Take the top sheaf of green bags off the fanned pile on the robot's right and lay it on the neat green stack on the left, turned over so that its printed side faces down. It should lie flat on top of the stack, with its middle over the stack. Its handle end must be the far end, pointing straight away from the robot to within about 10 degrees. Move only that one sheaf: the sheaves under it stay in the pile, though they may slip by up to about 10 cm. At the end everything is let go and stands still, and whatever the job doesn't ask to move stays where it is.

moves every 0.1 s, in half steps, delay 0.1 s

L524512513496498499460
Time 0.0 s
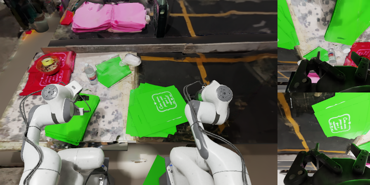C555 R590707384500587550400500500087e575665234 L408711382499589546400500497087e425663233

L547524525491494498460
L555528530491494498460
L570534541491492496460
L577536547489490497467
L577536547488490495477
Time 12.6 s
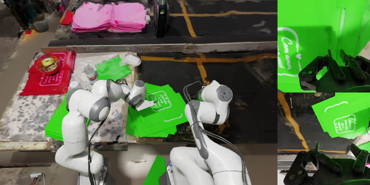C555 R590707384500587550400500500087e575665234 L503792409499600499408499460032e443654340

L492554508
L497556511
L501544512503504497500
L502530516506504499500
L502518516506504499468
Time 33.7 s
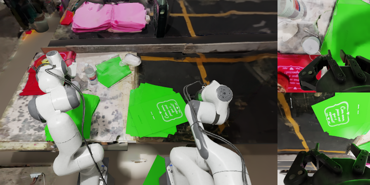C555 R590707384500587550400500500087e575665234 L360760445501600500513500401032e405655341

L502494493
L501494496
L499496496
hold
hold
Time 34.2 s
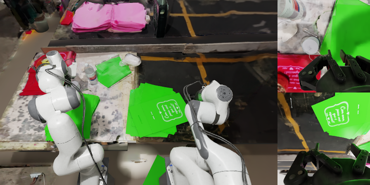C555 R590707384500587550400500500087e575665234 L360759444500600499513499401032e406654340

hold
hold
hold
hold
hold
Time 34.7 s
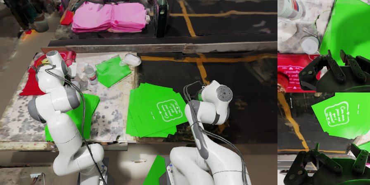C555 R590707384500587550400500500087e575665234 L360759444500600499513499401032e406654340

hold
hold
hold
hold
hold
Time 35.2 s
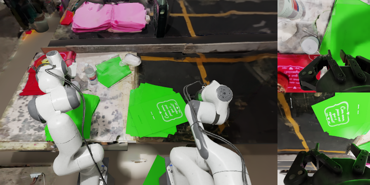C555 R590707384500587550400500500087e575665234 L360759444500600499513499401032e406654340

hold
hold
hold
hold
hold
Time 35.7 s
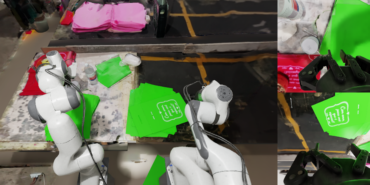C555 R590707384500587550400500500087e575665234 L360759444500600499513499401032e406654340

done
